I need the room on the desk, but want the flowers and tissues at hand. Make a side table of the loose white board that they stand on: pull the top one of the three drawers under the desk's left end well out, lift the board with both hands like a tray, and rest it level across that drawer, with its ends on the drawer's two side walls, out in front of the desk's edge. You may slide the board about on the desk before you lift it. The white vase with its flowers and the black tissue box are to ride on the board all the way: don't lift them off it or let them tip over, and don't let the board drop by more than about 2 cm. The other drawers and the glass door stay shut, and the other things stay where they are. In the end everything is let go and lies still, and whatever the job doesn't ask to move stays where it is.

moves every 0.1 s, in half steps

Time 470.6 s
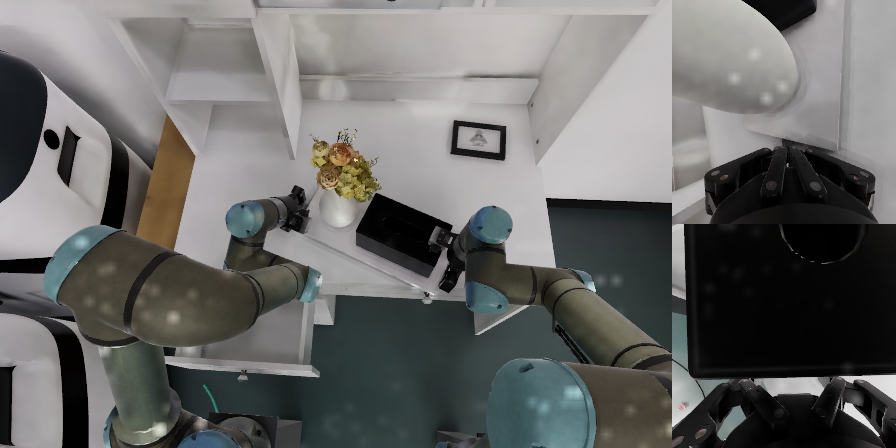C566 R561767330494600503546500589088 L466764377530582549463557427001

R495498491500478502500 L472498417500482500499
R495496491500478502500 L476498416500482500499
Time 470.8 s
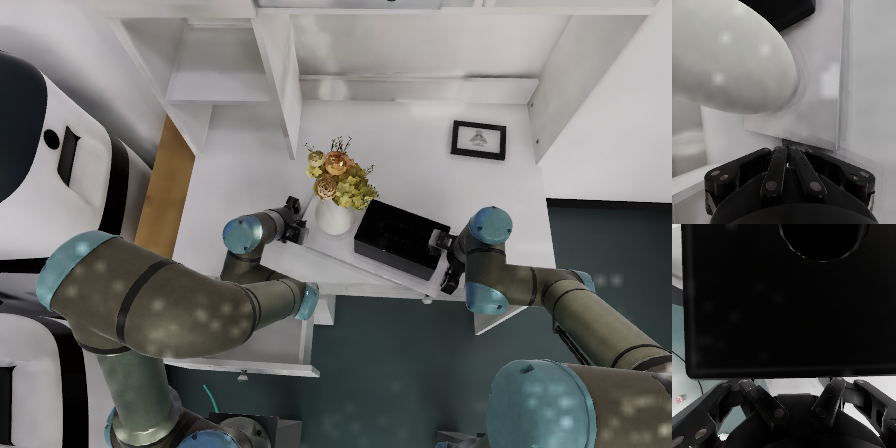C566 R561767329494600502540501592088 L463764370527582551468557425001

R495496491502478502500 L478498416500482498499
R495496489502480500500 L480496416500480498499
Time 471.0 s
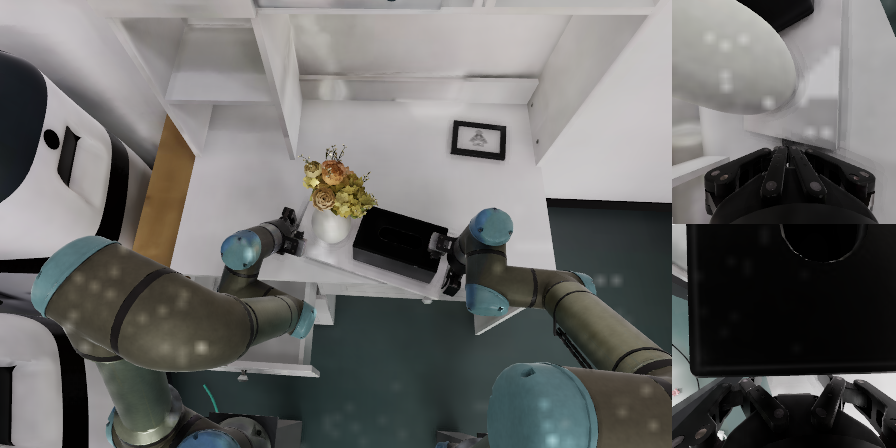C566 R561767328494600502532500595088 L460764360523582552473557422001

R495498489500480500500 L484496413500480498499
R495498489500480500500 L486496413500480500499
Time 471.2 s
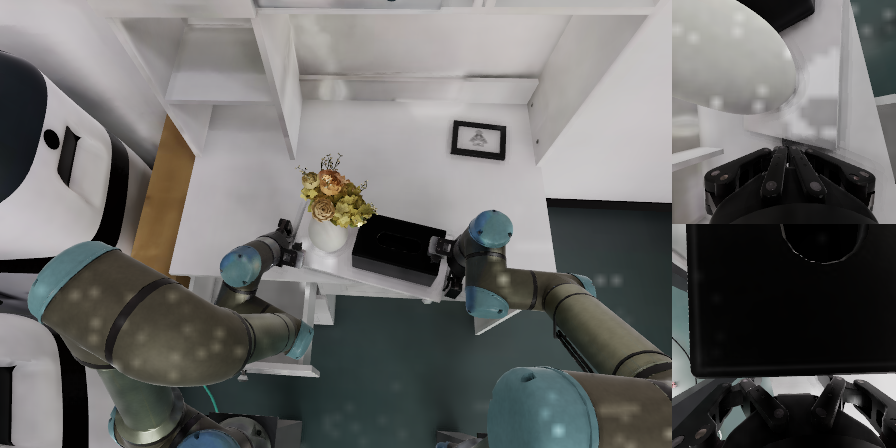C566 R561767327494600502528500596088 L458763354520582553478557421001

R495498489500480502500 L488498413502482498499
R495498489502480502500 L490498413502482498499
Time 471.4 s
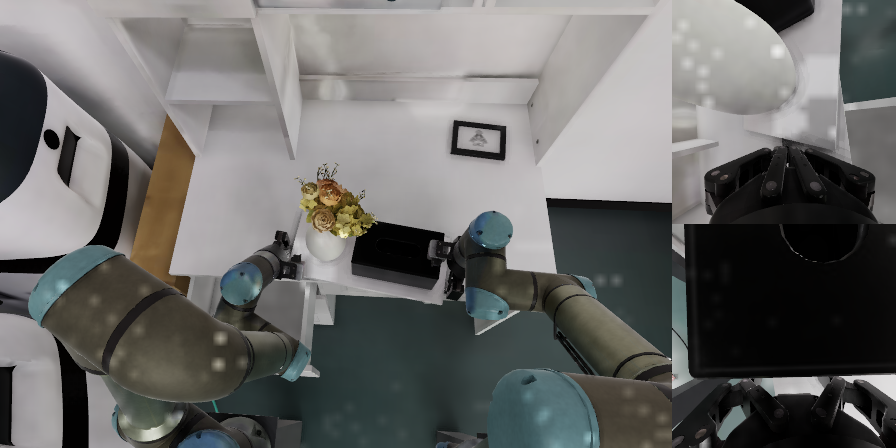C566 R561767325494600501520500598088 L456763344515582555484557420001

R495498489500480502500 L495498420500484498499
R495498491500482502500 L498496428500484500499
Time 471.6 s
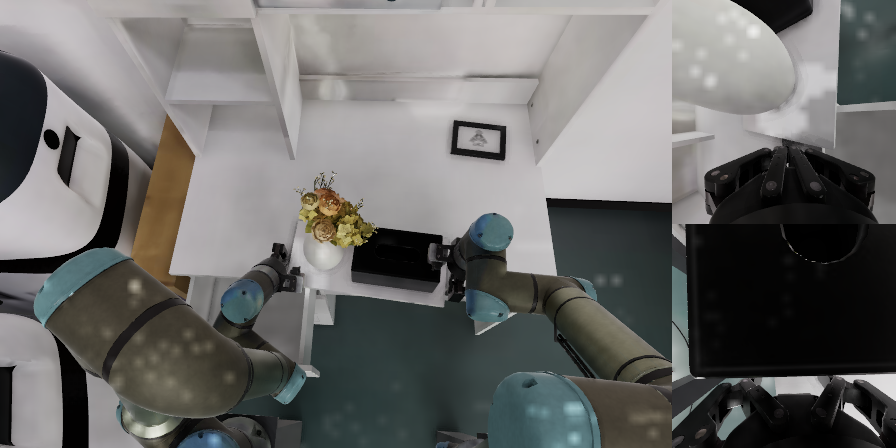C566 R561767324494600501514500599088 L455764337512582556488557419001

R495498491500486502500 L501496441500488498499
R495498491500488502500 L502496449502490498499
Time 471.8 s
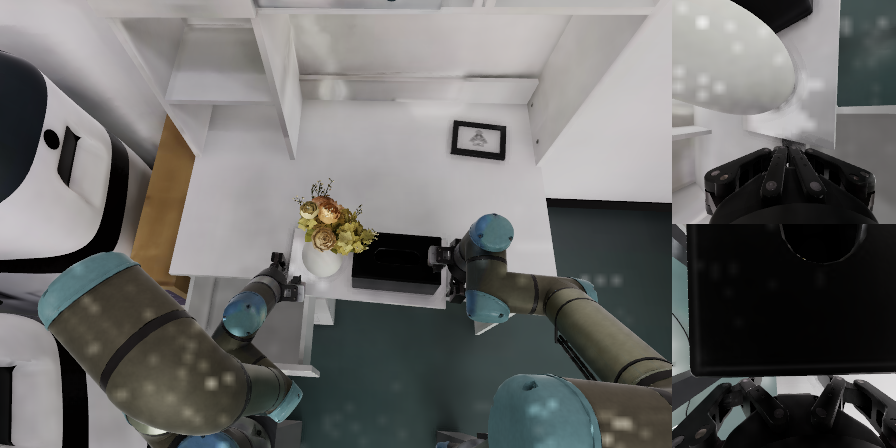C566 R561767324493600501511500599088 L455763333510582556491557418001

R495498493500492502500 L504498463500492498499
R495498494500494500500 L505496471
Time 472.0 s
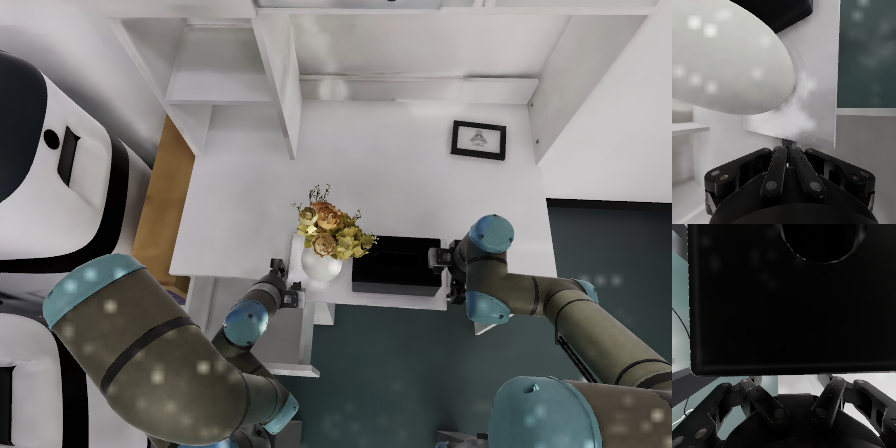C566 R561767323493600500507500600088 L454764328508582556494557418001

R496498496 L504496485
R496498498 L505496493
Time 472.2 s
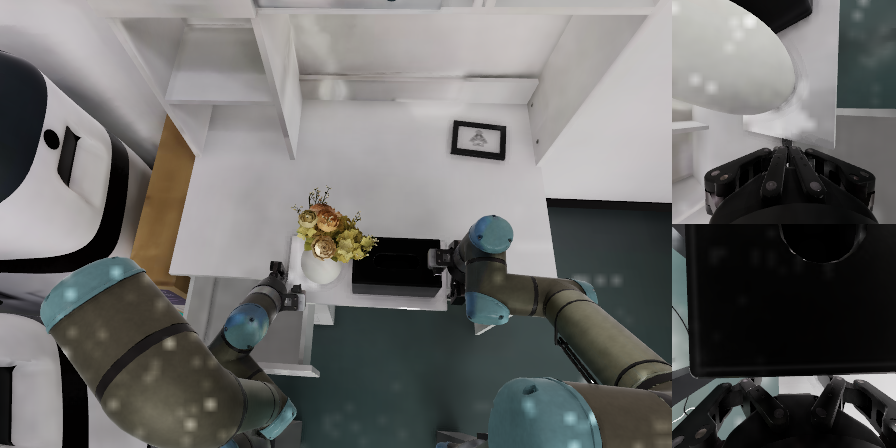C566 R561767323494600500507500600088 L454763327508582556494557418001

R496498500 L506498501
R496498500 L506498501
R496498500 L506498501
R496498500 L506498501
R496498500 L506498501
R496498500 L506498501
R486498502 L486494502
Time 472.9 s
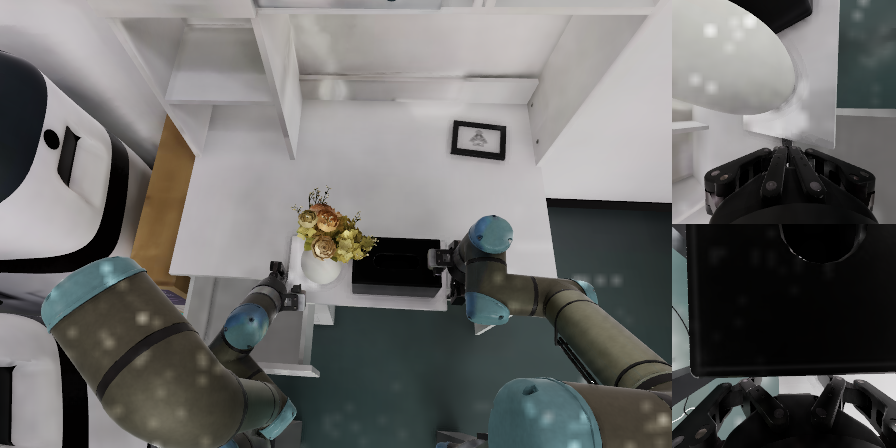C566 R561767323494600500507500600087 L454763327508582556494557418001

R474498501 L468488504
R456498503 L442486505
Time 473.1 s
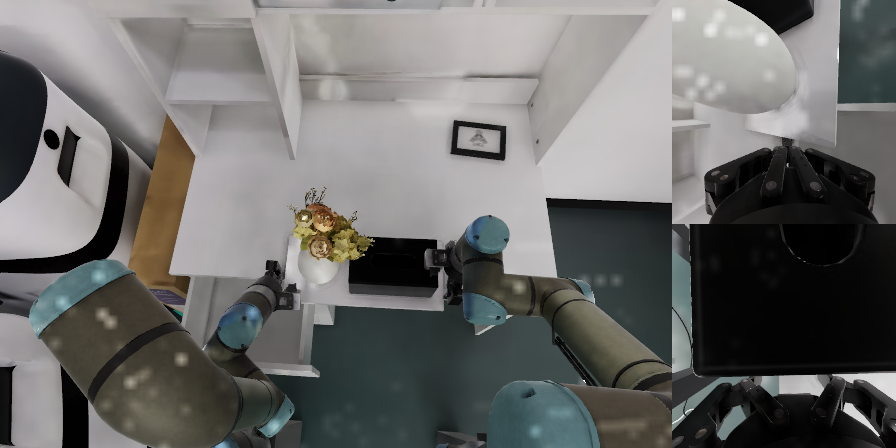C566 R558767323493600500507500600087 L451762328509582557494557418001

R450500504 L430490504
R432500506 L416494504
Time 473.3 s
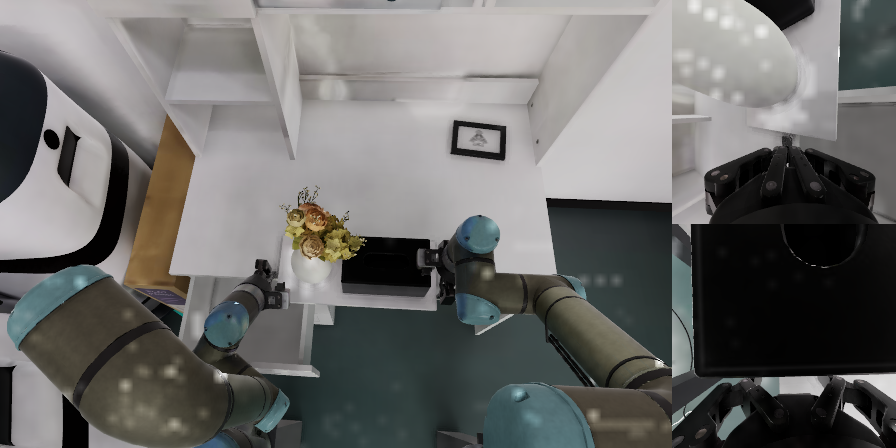C566 R553767323493600500507500600087 L444761328509582557494557418001

R422500507 L410494504
R412500506 L408496505
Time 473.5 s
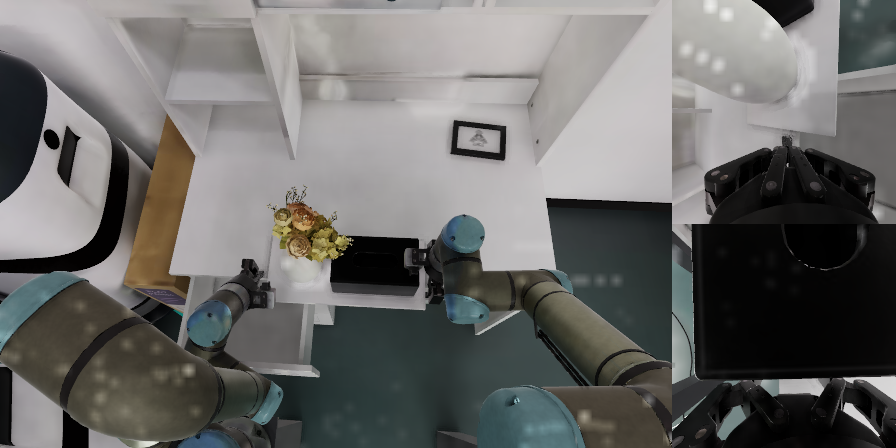C566 R545767324493600501507500600087 L436761328509582557494557418001

R412500506 L410498506
R412500506 L412500506
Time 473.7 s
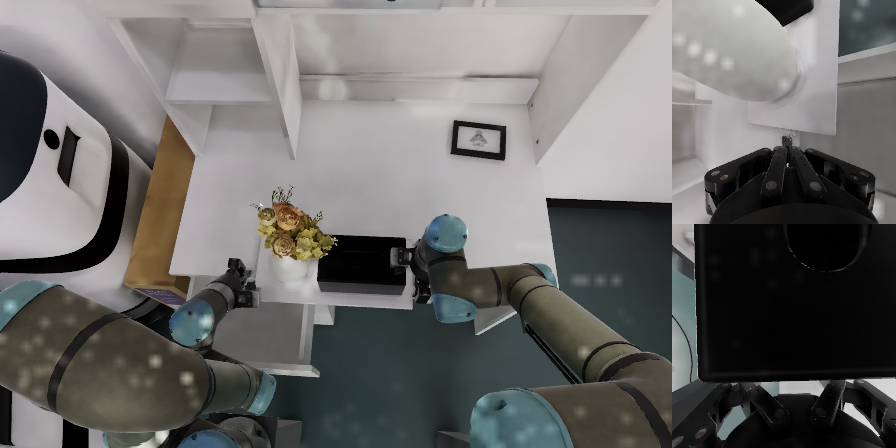C566 R537767324493600501507500600087 L427761329509582557494557418001

R412500506 L412500506
R412500506 L412498504500506500499
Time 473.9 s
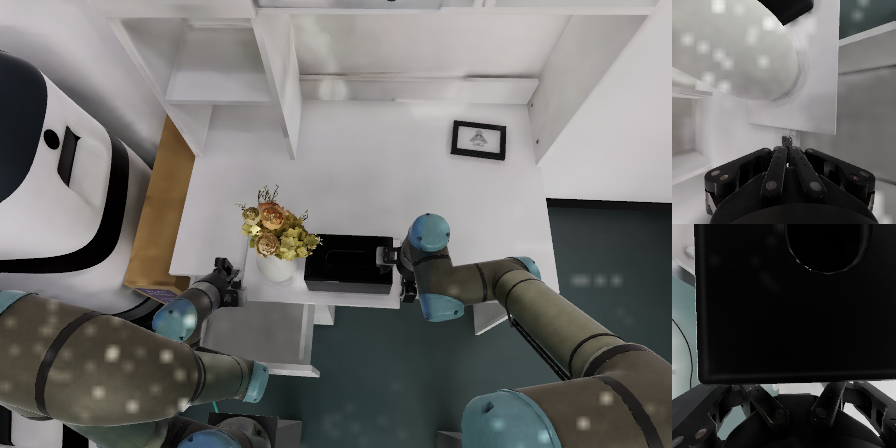C566 R530767325493600501507500600087 L419761329509582557494557418001

R412500504 L412496502498512500499
R412500506 L409492498496522502514
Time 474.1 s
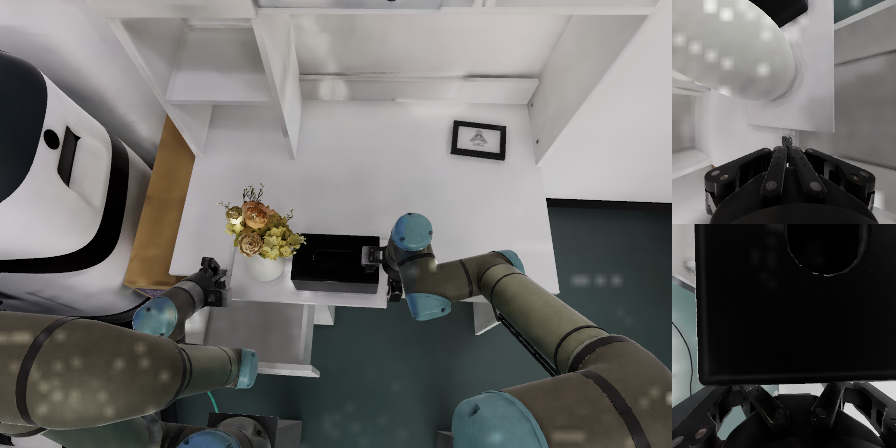C566 R523767325493600501507500600087 L413761329510582556492557418001

R412500504 L409488496496528502509
R412500506 L409486496496532502516
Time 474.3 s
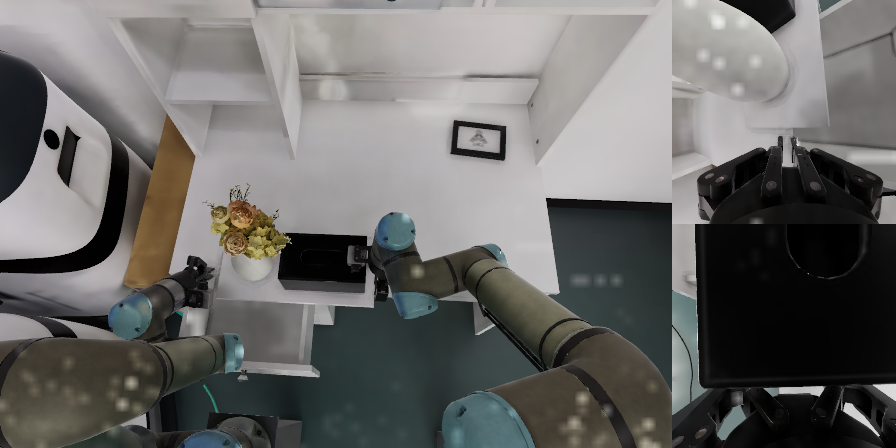C566 R514767326493600501507500600088 L403760329515584553482555418012

R412500504 L409486496496532502500
R412500506 L409486496496532502514
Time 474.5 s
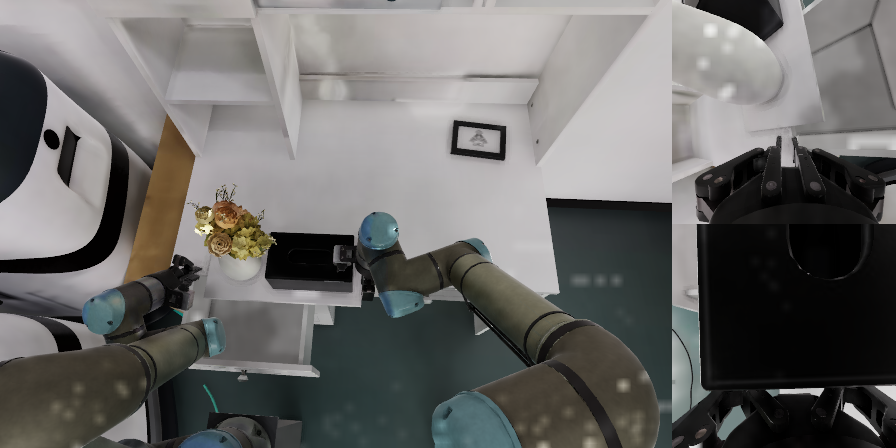C566 R508767326493600500507500600088 L397759329519584550476554419017

R412500506 L407486497496532502507
R412500506 L407488497496534500513
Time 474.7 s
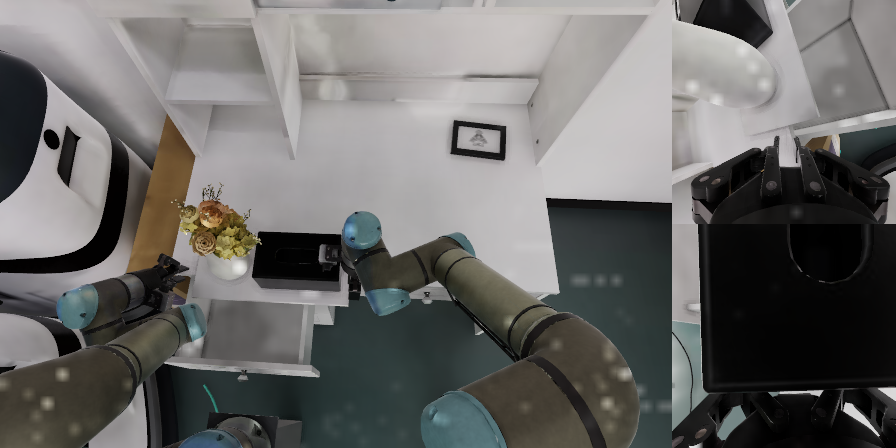C566 R500767326493600500507500600088 L388758328523585547467553421024

R412500506 L407488497496534502507
R422500505 L419490495498534500512
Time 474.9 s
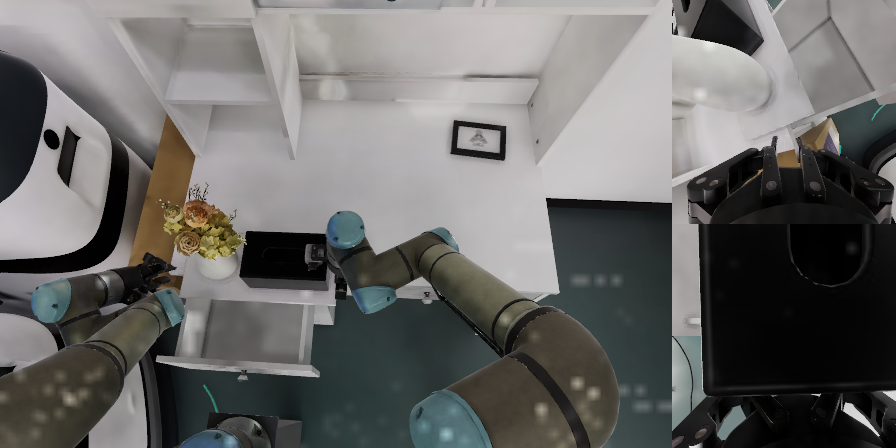C566 R490767327493600500507500600088 L378756328529586542456551426030

R434500504 L431490496500532500506
R454500501 L451494496502532496510
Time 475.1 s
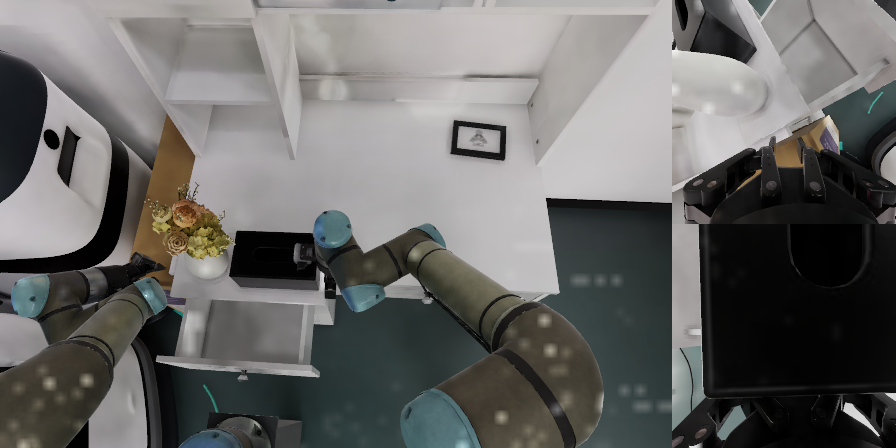C566 R484767327493600500507500600088 L372756328533586539449551431036

R464500502 L461494494502532496505
R490494497504498502500 L481496494503532494508
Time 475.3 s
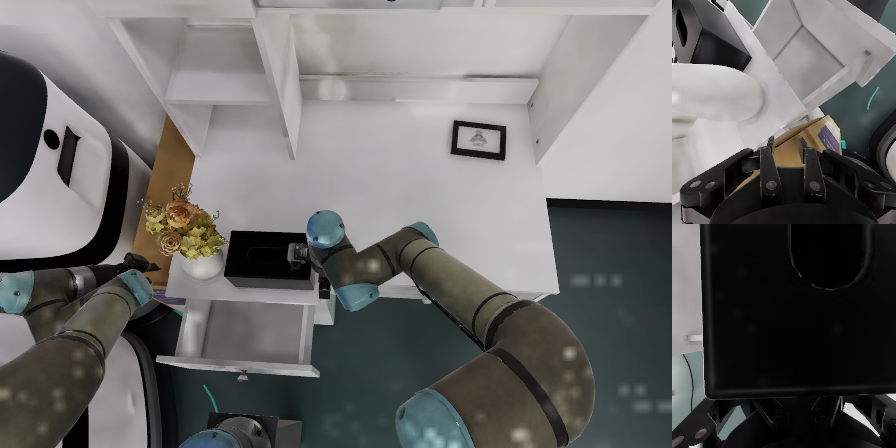C566 R481767328493600501507500600088 L369755327539585536443552436041

R507488491507496505500 L491496495503532492500
R526474479523486511494 L502500496505532489506
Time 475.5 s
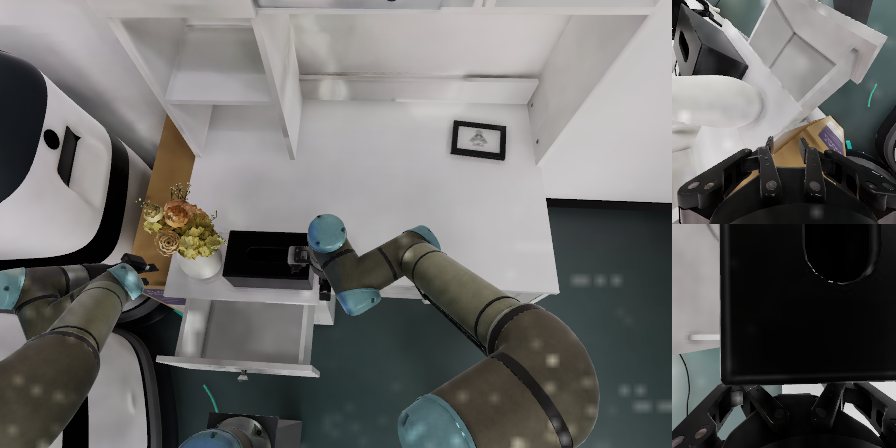C566 R482766327492600502505498600088 L369755327543584533440554441044

R533462472538480518494 L500500496507532489500
R528458465553472524485 L502502496509530487500
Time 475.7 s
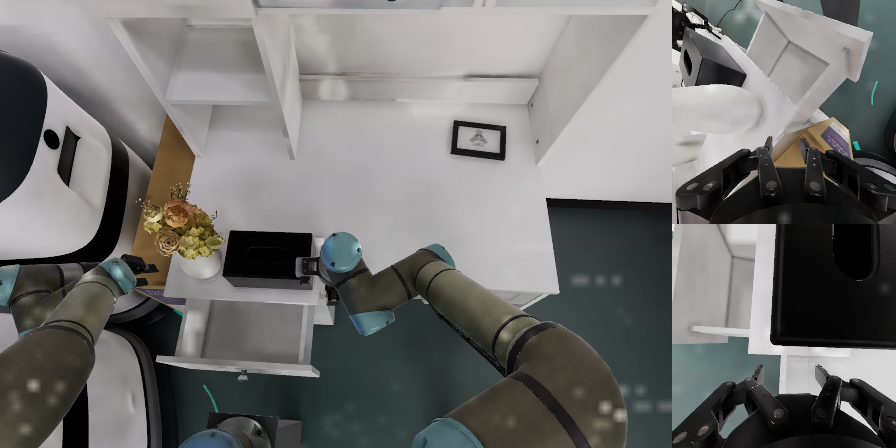C566 R485762323484597516498483599082 L369755326551581529435558451047

R520462467555470526490 L502502498509528487500
R510468467558468528482 L502504498508528485500
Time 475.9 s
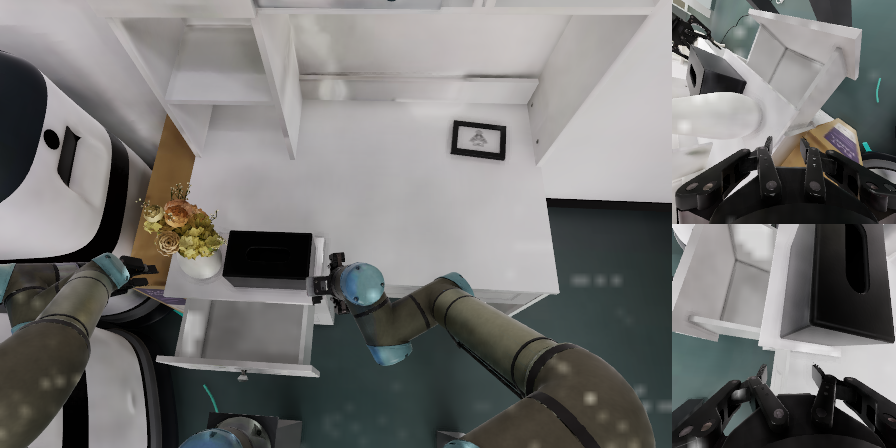C566 R486759320474591531491466593073 L369755326557578526434562458047

R510468469558470528490 L502504498508528485500
R509474471558470528483 L504504498508528483500
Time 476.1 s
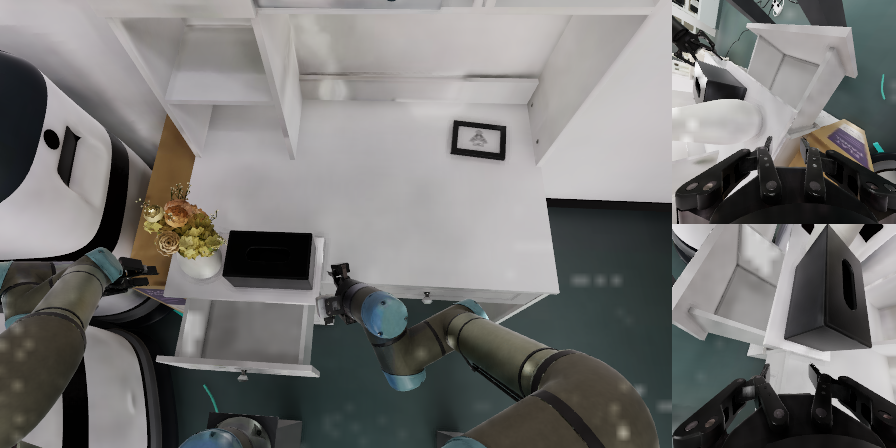C566 R487756318462581544486448584064 L369756326563575523434566466047

R507484473557470526492 L504506500510526483500
R501496478557470526486 L504506500510526481500
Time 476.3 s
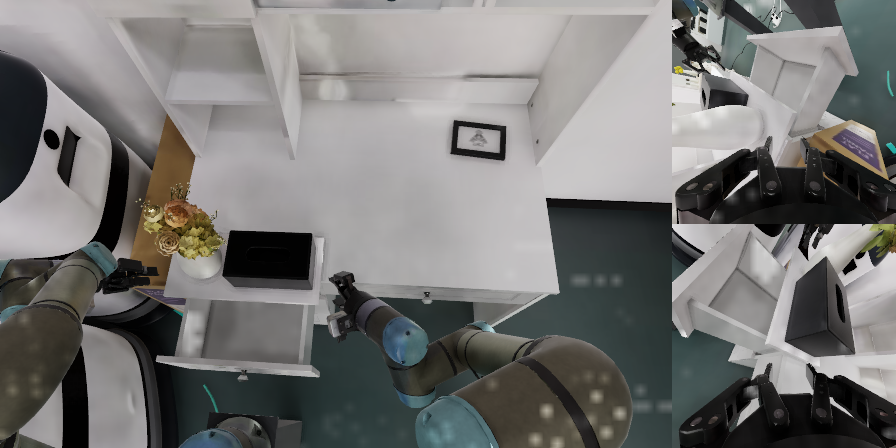C566 R487754315451569554484432571056 L370756326568570520435571473047

R498502482555470526493 L502506500510526481500
R493512489555468526489 L504506500510526481500
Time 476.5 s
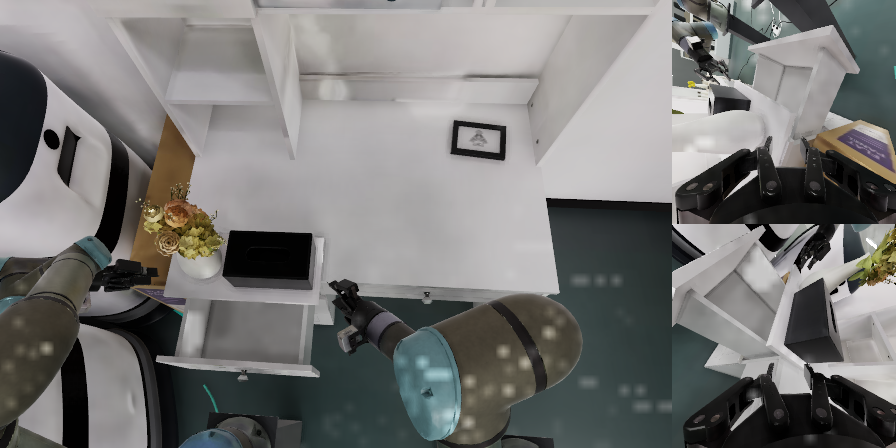C566 R487754314443557559484422560050 L370757326573566516437575479047

R489520493555468526495 L504508498510524483500
R484530500558470528492 L504508498510524483500
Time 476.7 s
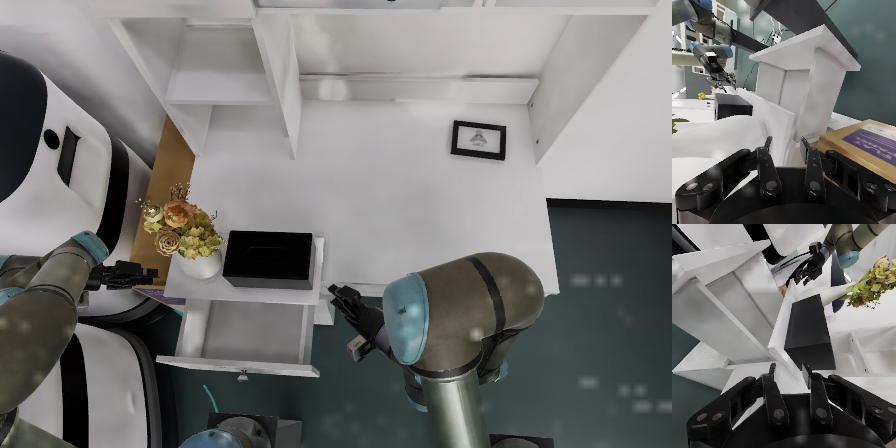C566 R486756313430537561486409539045 L371758325579561511441580488047

R482536504558470528500 L502506500510526483500
R484536504551474524494 L502504500508524483500
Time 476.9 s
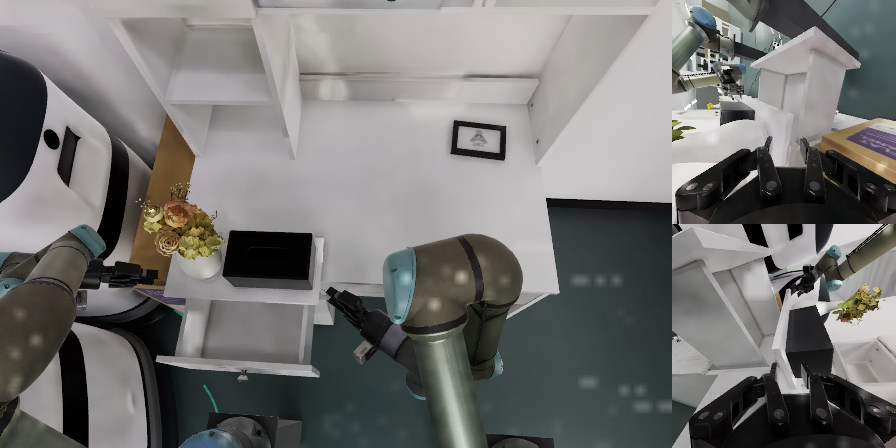C566 R484759314422519560492403521041 L371758325583556507444583495047

R488532503542476519500 L502504500506520485500
R490522503530484515500 L502504500505514489500
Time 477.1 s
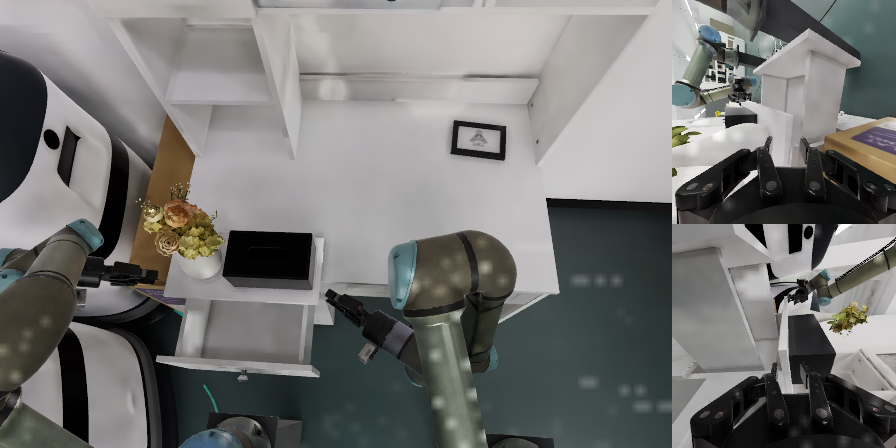C566 R483762314417507555497400508039 L371758325585552503448585500047

R492516503523488511500 L502504500505510493500
R496508500513494507500 L502502500504506496500
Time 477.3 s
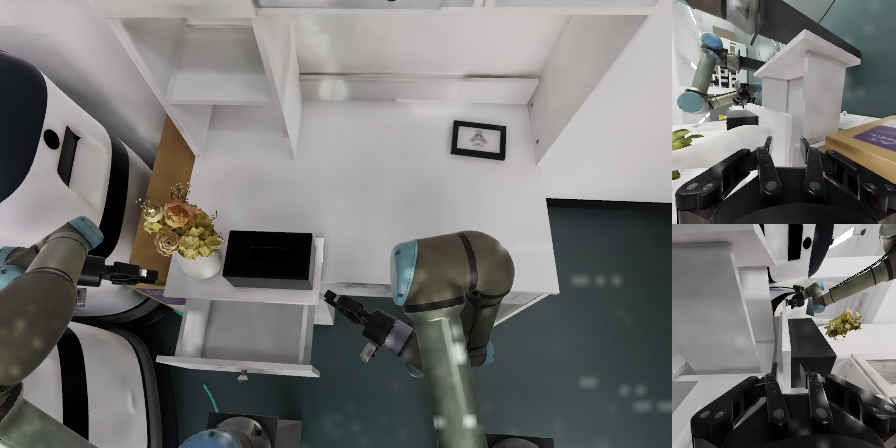C566 R482763314415501553500400501039 L371759325586550501450586502047

R500504502504498502500
hold
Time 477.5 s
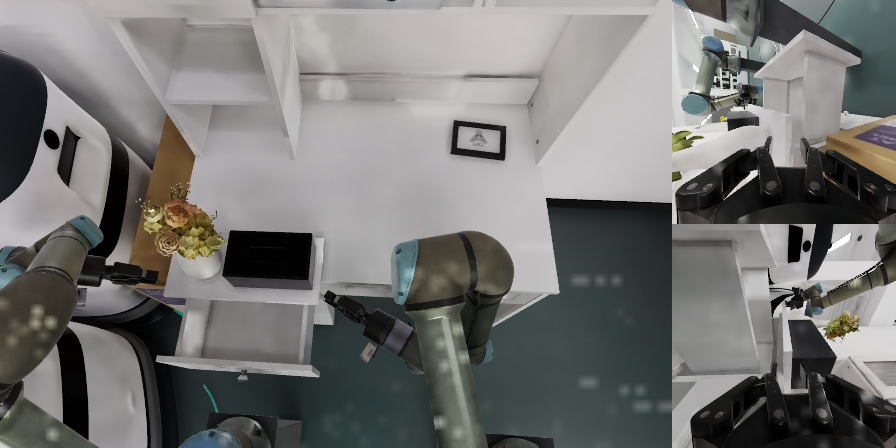C566 R482764314415500552500400500039 L372759325587550500450587503047

hold
hold
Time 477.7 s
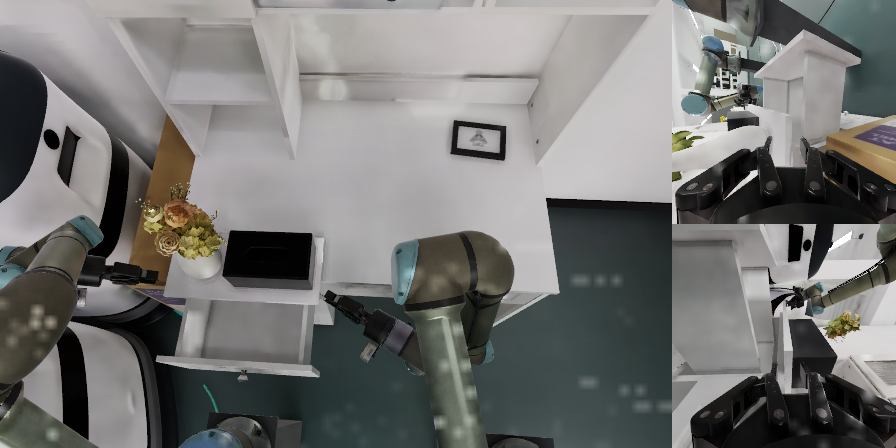C566 R482764314415500553500400501039 L372759325587550500450587503047

hold
R494498505 L506504499
R489500509 L514508500
R480500514502500500495 L526512499
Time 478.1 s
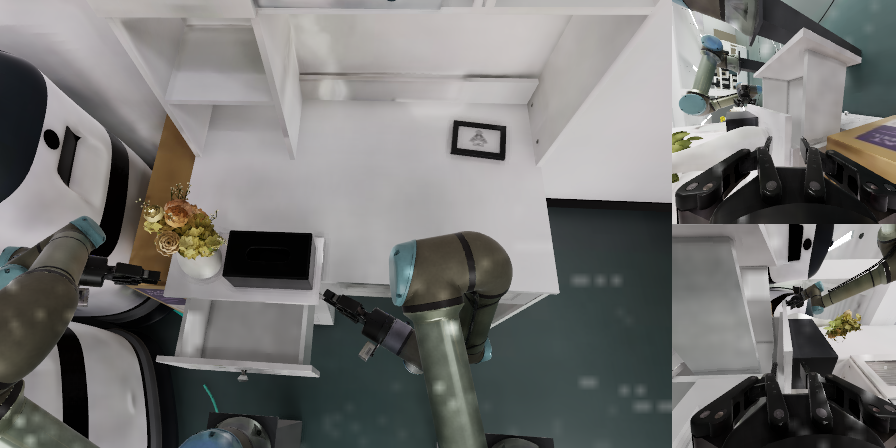C566 R481764315415500553500400500039 L373760325587550500450587503047

R474500519502500500495 L534514500
R470500520500500500493 L538516500500500500495
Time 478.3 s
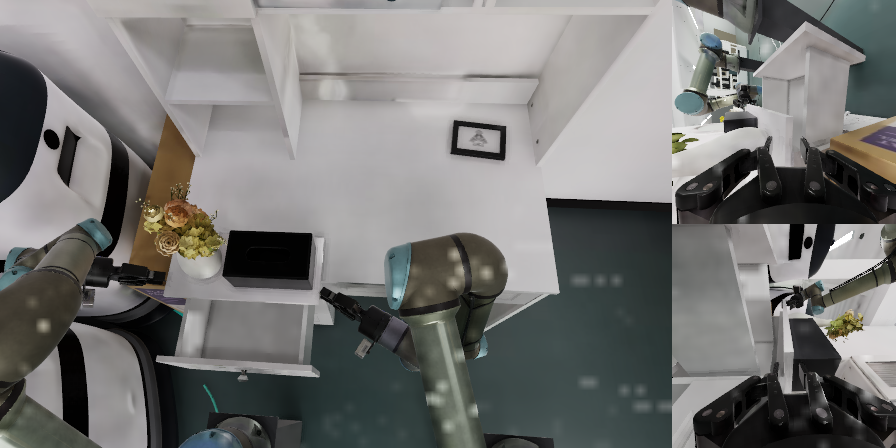C566 R478764317415500553500400500034 L376761325587550500450587503047

R470500522 L538516500500500500495
R476500517 L530512501500500500494
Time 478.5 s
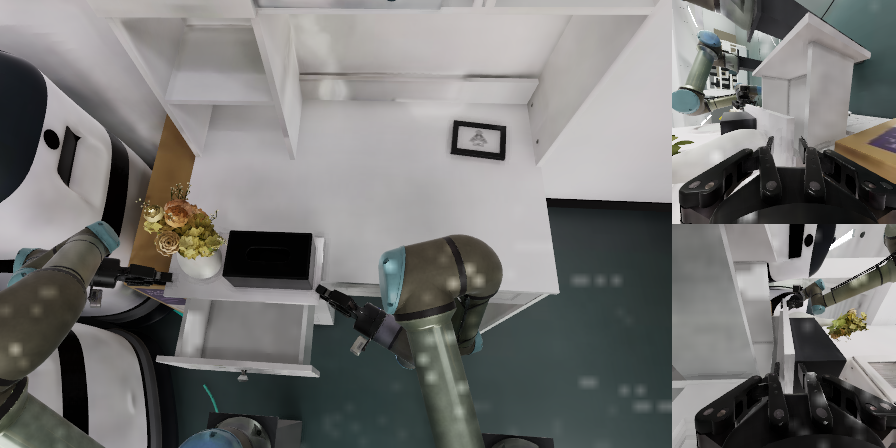C566 R476764318415501553500400500032 L379763325587550500451587503042

R480498514 L524508499
R489498507500500500489 L514504500500500500491
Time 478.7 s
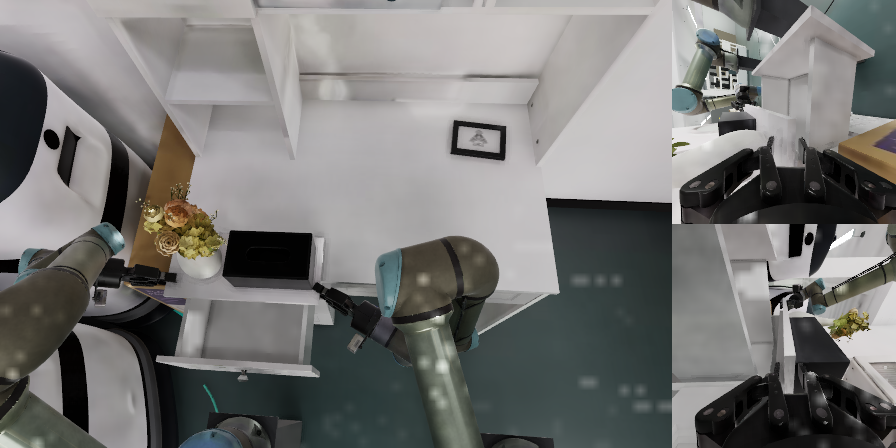C566 R474764319415500553500400500032 L381764325587550500451587503041

R494498505502500500489 L508502499500500500492
R498500502500500500482 L502500500500500500484
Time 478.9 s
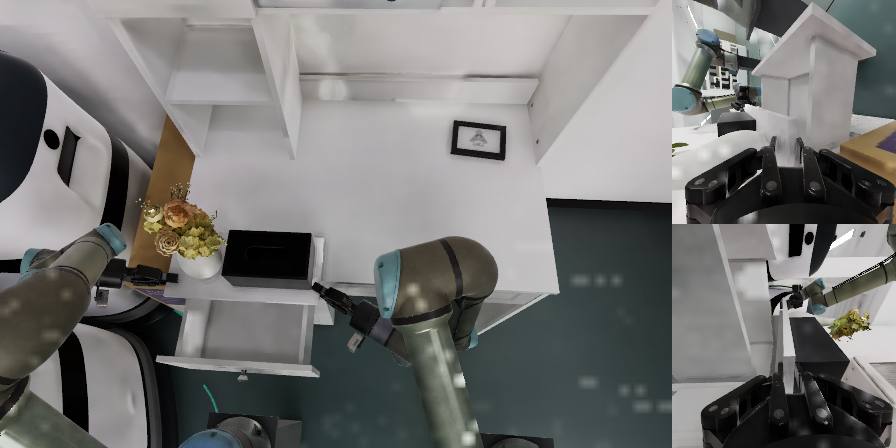C566 R474764320415500553500400500021 L382764325587550500450587503033

R498500502500500500491 L502500500500500500491
R498502500500500500480 L502498500500500500467
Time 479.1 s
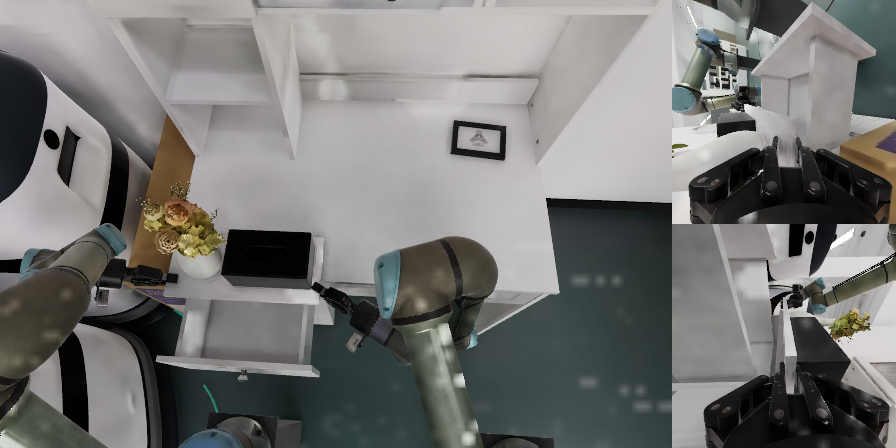C566 R474764320415501553500400500016 L382764325587550500450587503027

R500500498500500500484 L500498500500500500473
R500500498502500500484 L500498500500500500473
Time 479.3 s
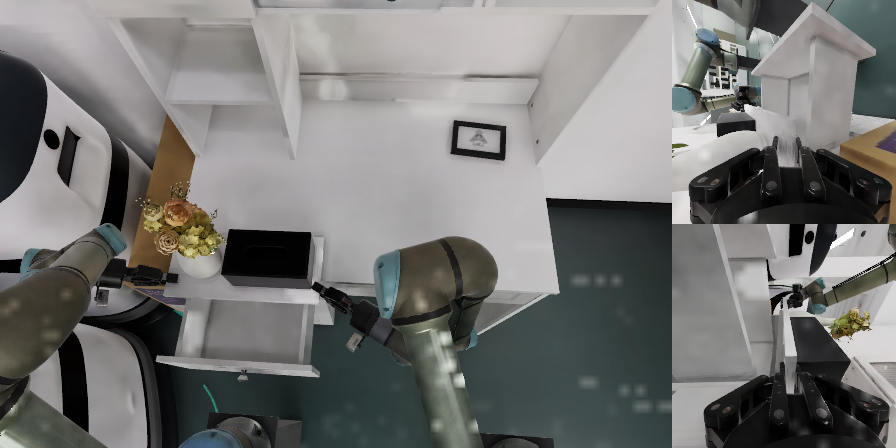C566 R474764320415500553500400500016 L382764325587550500450587503027

R500500498500500500484 L500498500500500500473
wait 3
R500496500 L500494500
R500490500502500500490 L498488500
R500480500504500502490 L498480500504500500490
